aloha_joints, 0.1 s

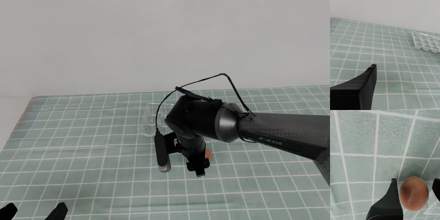R joints 49 127 -94 -16 62 -43, 336 -25 26, 16 -19 -97, 98 15 14, 58. L joints -12 -1 -3 14 31 -24, 167 284 148, 91 -12 -39, -5 -98 18, 100. Camera 86 44 489, 68 3 -74, 0 -100 -3
[-0.208, -0.021, -0.044, 0.238, 0.545, -0.427, 1.00, 0.853, 2.219, -1.638, -0.283, 1.086, -0.756, 0.58]

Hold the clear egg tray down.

[-0.208, -0.021, -0.044, 0.238, 0.545, -0.427, 1.00, 0.854, 2.222, -1.644, -0.282, 1.091, -0.748, 0.51]
